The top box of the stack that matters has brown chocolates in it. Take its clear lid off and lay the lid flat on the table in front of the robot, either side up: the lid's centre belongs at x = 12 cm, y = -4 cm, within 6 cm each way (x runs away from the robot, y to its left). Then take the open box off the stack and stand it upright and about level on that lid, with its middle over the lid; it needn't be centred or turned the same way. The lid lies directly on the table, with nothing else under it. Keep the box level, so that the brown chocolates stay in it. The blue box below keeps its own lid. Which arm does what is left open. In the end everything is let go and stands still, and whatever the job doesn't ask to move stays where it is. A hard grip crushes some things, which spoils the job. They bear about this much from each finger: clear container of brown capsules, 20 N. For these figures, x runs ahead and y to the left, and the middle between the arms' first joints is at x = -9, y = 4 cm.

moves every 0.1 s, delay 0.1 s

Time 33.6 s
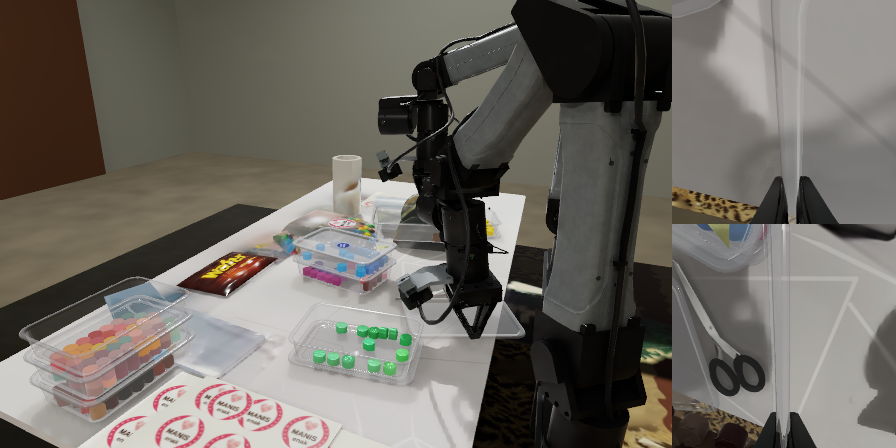C520 R542573459498598481517519597005 L548600401519598500496501600008

L504500505500497500500
L503500506500497500500
L502500506
L501500506
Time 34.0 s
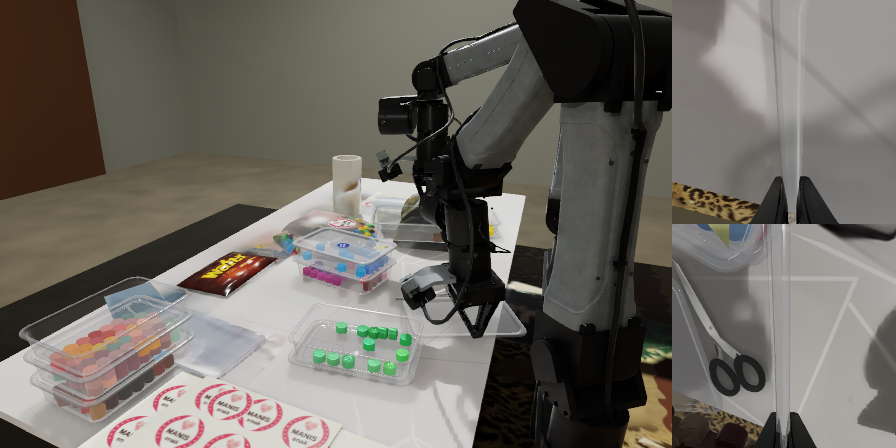C520 R542573459498598481517519597005 L549600401518598501494501600008

L500500506
L500500506
L499500503
L499500500
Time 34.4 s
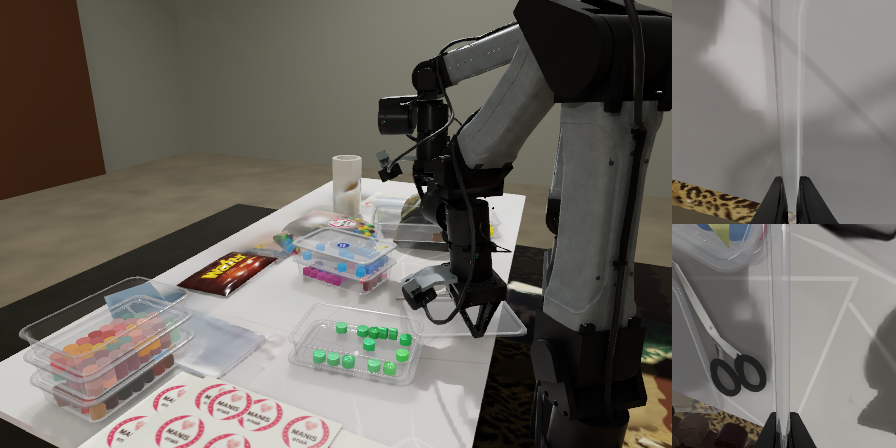C520 R542573459498598481517519597005 L549600401518598501492501600008

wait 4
L499500500500500500513
L500500501500500500513
L500500500500500500509
hold
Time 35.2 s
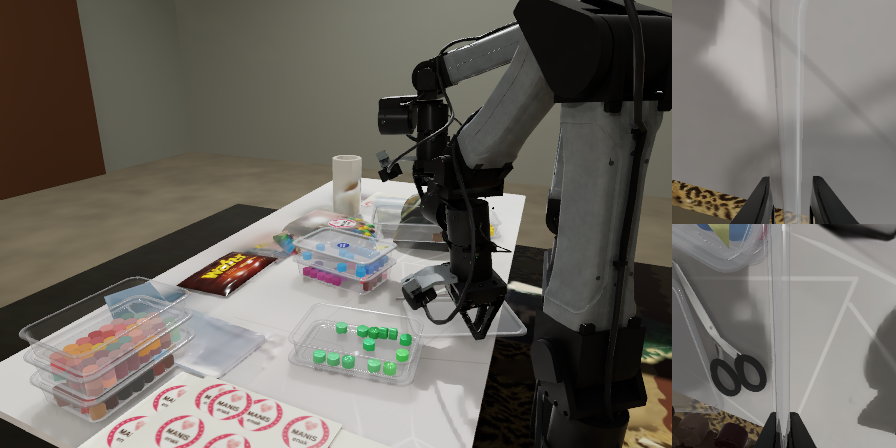C520 R542573459498598481517519597005 L549600401518598501492501600019

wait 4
L499494500
L499488500
L498475501501501500500
L496462502503501501500
L489449496508502502500
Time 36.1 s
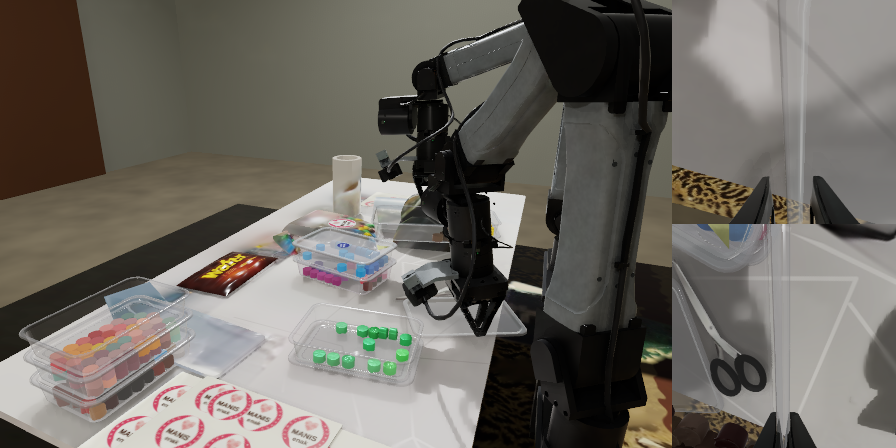C520 R542573459498598481517519597005 L549596402518598502492500600019

L483443486510503503500
R501501496500498500500 L474446472511504504500
R502501492500496501500 L469452465512506504500
R505502483500495501500 L466458460512507505500
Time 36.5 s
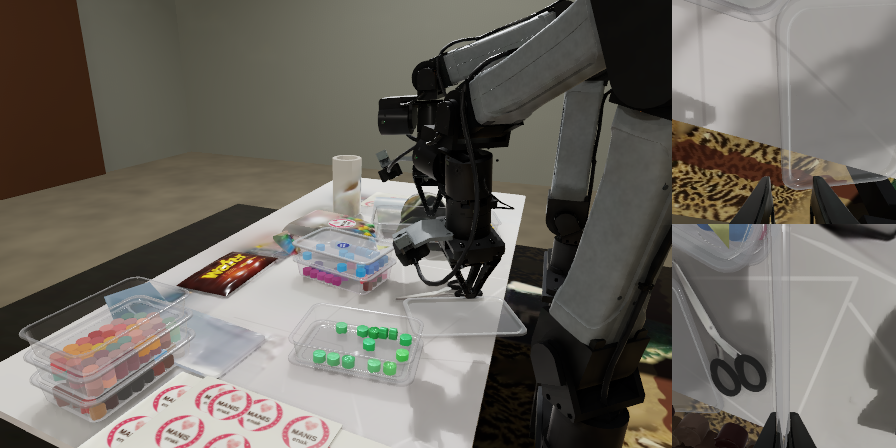C520 R542573459498598481517519597005 L542579399514598516492485598019

R508503474500494501500 L467461459512509505500
R513503462500493501500 L473467464512511504500
R515501457500494502500 L478469472513513504500
R516504448500495502500 L485475483515514505500
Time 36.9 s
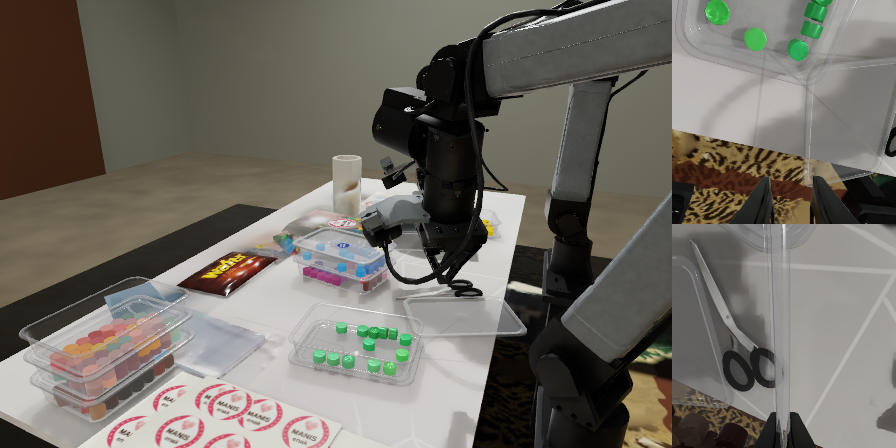C520 R544574451500598481509519598005 L529567385507595529491471595019

R517508443499497502500 L490478490516514506500
R515517448499498501500 L496485497513513505500
R512523457499499502500 L500490502508510503500
R505528472 L501494505505508502500
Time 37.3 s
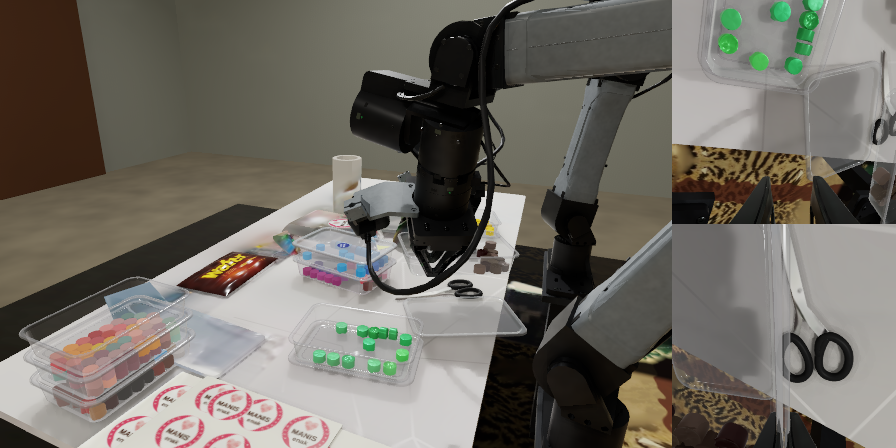C520 R550577434502598482500518598005 L525562380506591540499460592019

R501530481499501503500 L500496505503505501500
R496525489499501504500 L499496504503504501500
R495522492499501504500 L499496504502503501500
R495518494499501503500 L498497503
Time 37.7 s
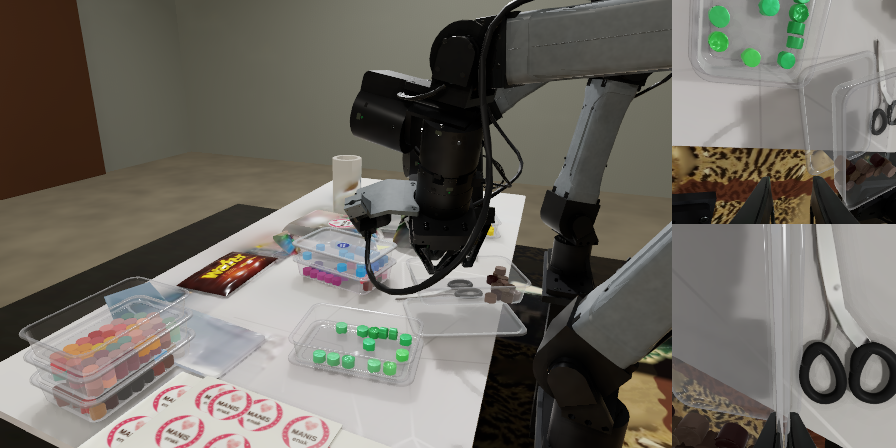C520 R552586428502598482500518598005 L526561381507591542504458591019

R498515496 L498497502
R499509496 L498497502
R500506497 L498498502
R501504497 L498499501
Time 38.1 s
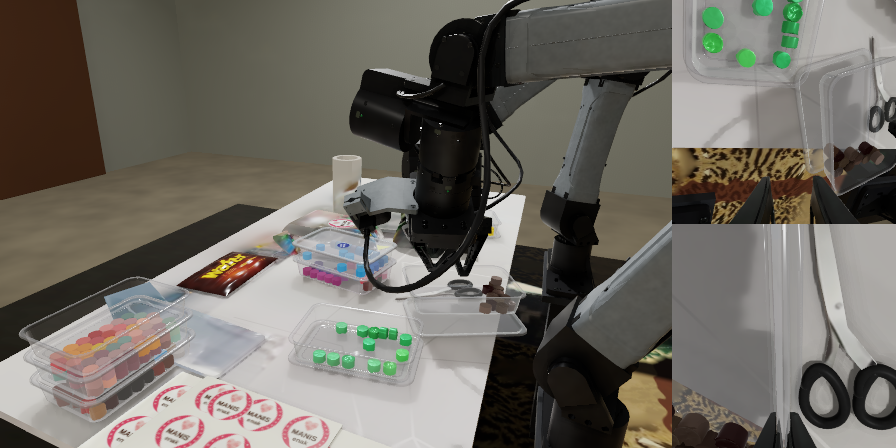C520 R551589428499598482501518598005 L526561381508590542506457590019

R503504497
R504504497
R504504497
R503504497
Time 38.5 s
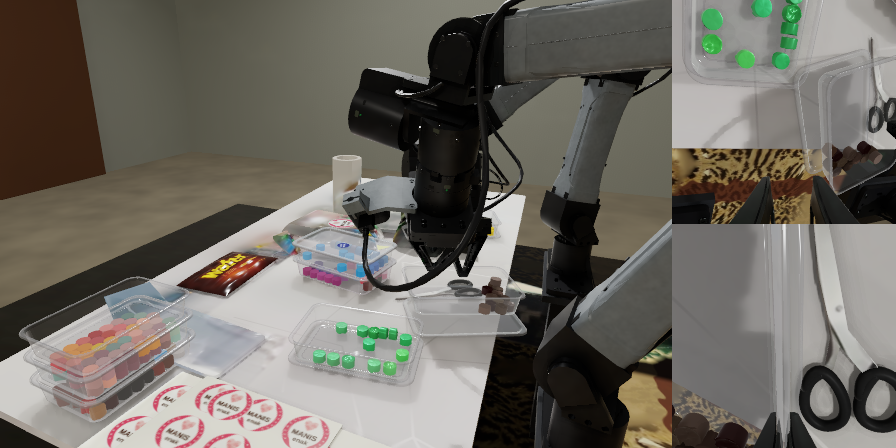C520 R551589428499598482501518598005 L526561382508590542505457590019

R502502498
hold
hold
hold
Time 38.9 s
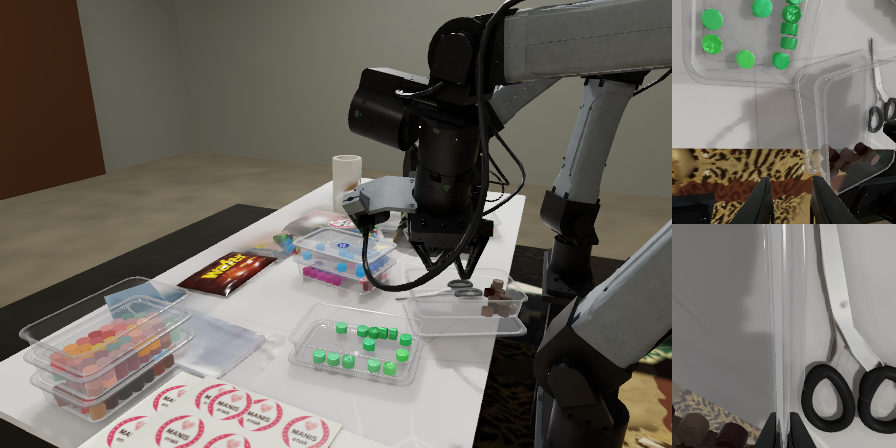C520 R551590427500598482500518598005 L526561382508590542506457590019

hold
R500503500
R500506500
R500507500
R500508500
R499508500
R498507500
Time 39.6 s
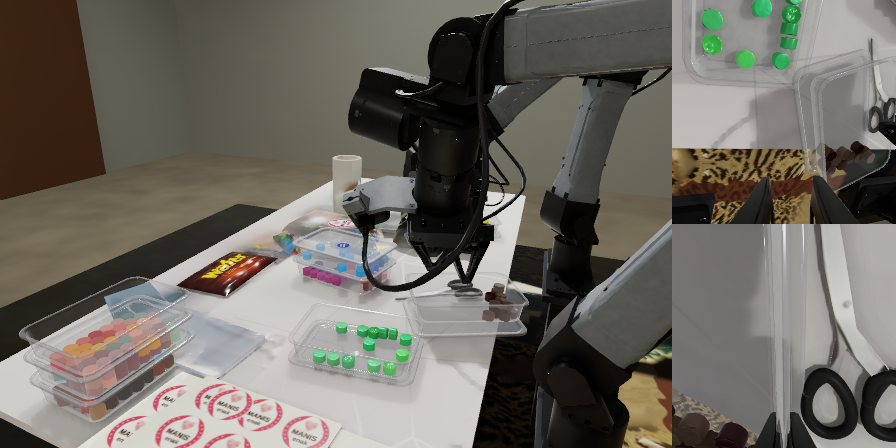C520 R552592427500598482500518598005 L526561382508590542506457590019

R498507500
R498506500
R498506500
R498506500
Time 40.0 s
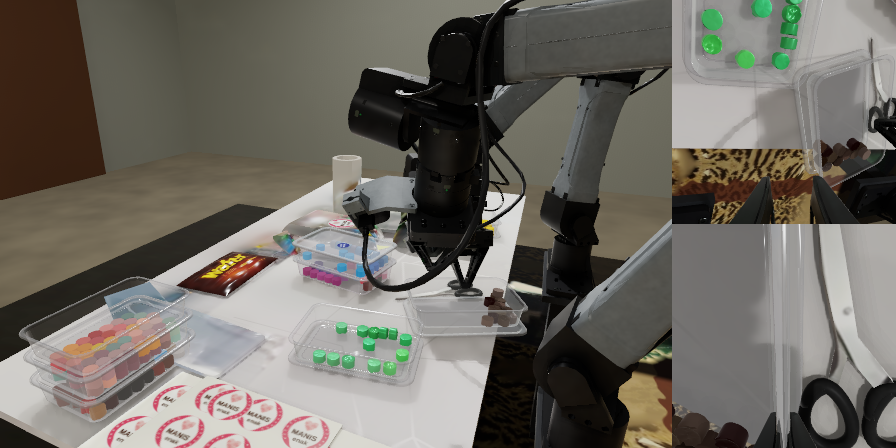C520 R552595427500598482500518598005 L526561382508590542506457590019

R499505500
R499504500
R500503501
R500503501
